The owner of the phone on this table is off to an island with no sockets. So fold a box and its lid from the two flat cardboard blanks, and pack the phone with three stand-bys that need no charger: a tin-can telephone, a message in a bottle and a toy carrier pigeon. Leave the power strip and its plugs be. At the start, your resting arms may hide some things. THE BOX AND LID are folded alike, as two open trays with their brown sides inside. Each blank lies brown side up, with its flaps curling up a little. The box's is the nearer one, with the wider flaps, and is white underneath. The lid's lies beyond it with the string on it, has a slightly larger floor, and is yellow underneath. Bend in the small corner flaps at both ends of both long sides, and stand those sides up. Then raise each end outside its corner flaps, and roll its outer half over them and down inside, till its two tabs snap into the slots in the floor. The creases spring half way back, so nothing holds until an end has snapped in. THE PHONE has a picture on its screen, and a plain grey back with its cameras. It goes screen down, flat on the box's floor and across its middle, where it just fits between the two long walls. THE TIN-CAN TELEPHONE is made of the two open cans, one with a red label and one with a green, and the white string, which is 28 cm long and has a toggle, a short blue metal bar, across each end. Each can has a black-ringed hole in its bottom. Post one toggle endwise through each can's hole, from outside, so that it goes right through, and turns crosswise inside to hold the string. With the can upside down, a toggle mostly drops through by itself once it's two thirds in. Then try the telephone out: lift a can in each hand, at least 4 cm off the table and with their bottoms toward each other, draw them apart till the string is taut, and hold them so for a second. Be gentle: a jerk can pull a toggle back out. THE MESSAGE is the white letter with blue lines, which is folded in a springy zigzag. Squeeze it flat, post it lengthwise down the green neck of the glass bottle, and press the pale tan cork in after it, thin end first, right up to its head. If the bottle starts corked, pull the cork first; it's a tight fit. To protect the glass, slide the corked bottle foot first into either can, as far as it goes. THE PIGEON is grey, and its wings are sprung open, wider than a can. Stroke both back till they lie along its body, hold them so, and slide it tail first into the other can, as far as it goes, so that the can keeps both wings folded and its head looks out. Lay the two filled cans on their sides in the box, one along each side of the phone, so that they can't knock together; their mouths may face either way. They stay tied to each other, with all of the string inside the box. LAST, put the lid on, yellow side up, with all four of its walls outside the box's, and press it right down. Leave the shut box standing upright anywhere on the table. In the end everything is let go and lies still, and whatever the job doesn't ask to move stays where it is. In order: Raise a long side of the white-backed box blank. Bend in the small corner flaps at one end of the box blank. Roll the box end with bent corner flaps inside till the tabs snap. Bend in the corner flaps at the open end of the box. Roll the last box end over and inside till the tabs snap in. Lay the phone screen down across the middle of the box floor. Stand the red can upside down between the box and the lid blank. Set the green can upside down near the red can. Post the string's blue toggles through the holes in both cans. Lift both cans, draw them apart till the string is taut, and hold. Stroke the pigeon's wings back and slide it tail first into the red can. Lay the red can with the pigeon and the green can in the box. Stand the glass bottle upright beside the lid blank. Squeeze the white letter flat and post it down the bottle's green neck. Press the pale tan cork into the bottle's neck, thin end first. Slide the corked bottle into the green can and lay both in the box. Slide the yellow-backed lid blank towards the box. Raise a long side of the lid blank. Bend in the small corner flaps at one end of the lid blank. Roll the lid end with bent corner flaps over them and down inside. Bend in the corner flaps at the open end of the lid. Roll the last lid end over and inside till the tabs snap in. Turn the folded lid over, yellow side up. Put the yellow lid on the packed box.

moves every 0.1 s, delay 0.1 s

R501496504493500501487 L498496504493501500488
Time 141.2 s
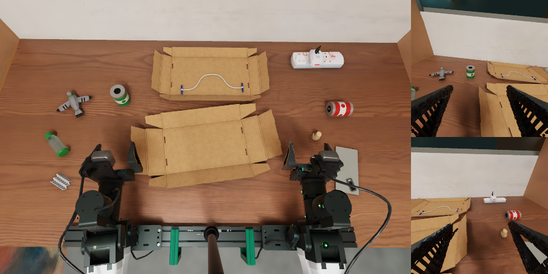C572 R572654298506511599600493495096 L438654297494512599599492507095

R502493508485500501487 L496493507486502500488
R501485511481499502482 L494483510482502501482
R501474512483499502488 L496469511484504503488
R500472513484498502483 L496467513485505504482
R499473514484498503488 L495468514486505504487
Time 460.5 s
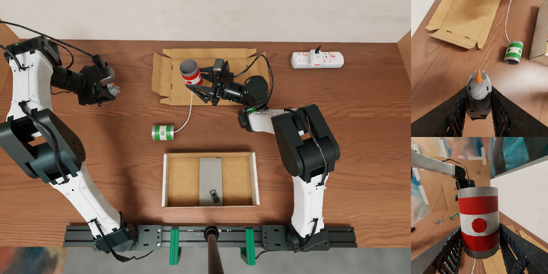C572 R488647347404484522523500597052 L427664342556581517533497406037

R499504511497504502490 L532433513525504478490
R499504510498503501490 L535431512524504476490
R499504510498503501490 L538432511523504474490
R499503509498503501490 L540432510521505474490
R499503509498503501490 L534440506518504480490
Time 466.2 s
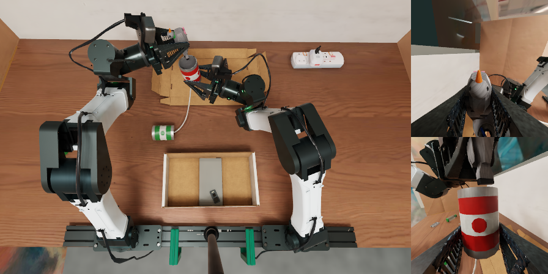C572 R487648350405483527526503596052 L488618355594487532531492405037

L503494492496500500490
L503491492
L502492493
L502493494
L502494494
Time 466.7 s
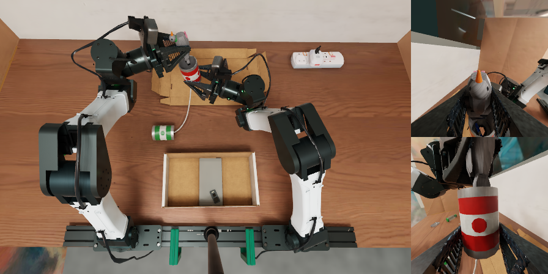C572 R487649350405483527526504596052 L489620354594489533532485406036

L503495494503501500490
L502496494503501500490
L502497495503501500490
L502499495503501500490
L502501496
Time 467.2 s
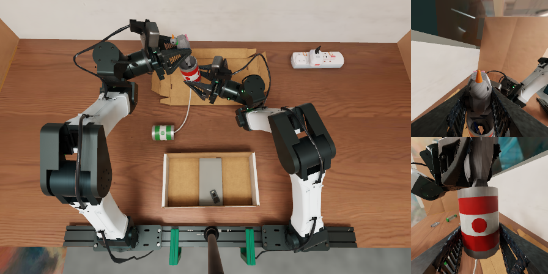C572 R487649350405483527526504596052 L489621353594489533531486406037

L502502497
L502504498
L502507498
L502508498
L502510499
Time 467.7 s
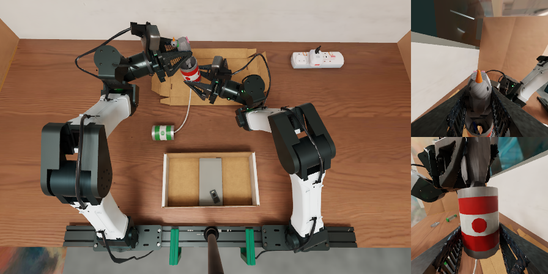C572 R487649350405483527526504596052 L490622352594488532531488406036

L502511500
L502511501
L502513502
L502515502
L502514501
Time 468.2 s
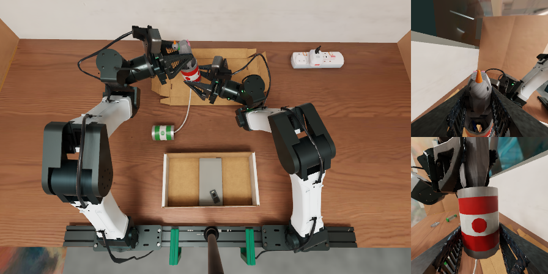C572 R487649350405483527526504596052 L491624352594488532531489406036

L502511501
L501508501
L501506502
L501507502
L501507502
L501507502
L501506501
L501506501
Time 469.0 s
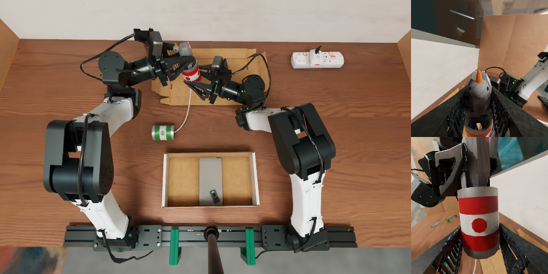C572 R487649350405483527526504596052 L491626352594488532531488406036

L501505501
L500504501
L500504501
L500504501
L500504501
L500503501
L500503501
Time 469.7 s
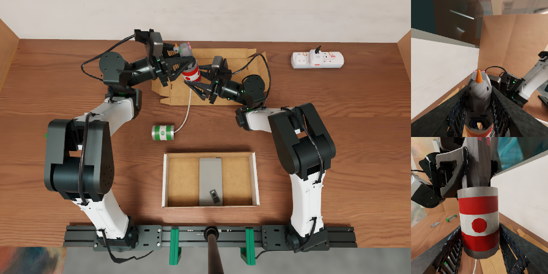C572 R487649350405483527526504596052 L491627352594488532531488406036

hold
hold
hold
L500500500500500500529
L500500500500500500529
L500500500500500500519
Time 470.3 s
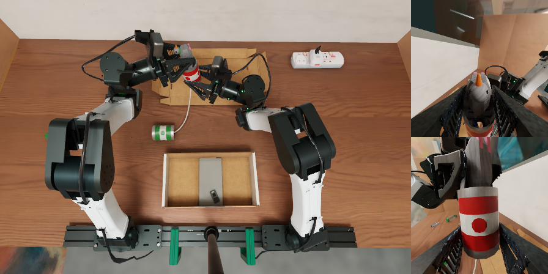C572 R487649350405483527526504596052 L491627352594488532531488406063

hold
hold
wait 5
L486499495
L472498491500499500500
L461499486497499500500
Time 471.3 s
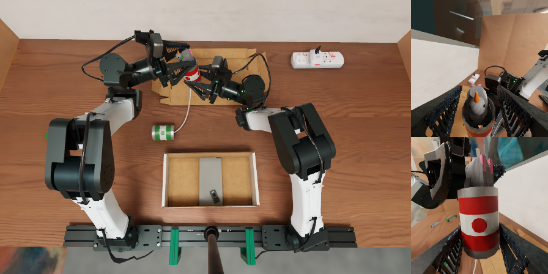C572 R487649350405483527526504596052 L490627351594487532531491405064

L462497488496499501500
L470498486491495499500
L479498482488490498500
R506504495497506497490 L484497483486486498500
R513508490493512494490 L485494489489481498500
